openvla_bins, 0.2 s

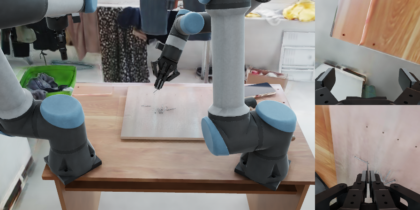R 5 -82 1369, -38 92 7, 86 32 39, 4. L -358 -199 1315, 1 80 60, 29 57 -77, 85. Camera 837, 0 -80 -60

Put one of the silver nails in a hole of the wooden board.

116 124 143 88 174 110 0 128 128 128 128 128 128 255
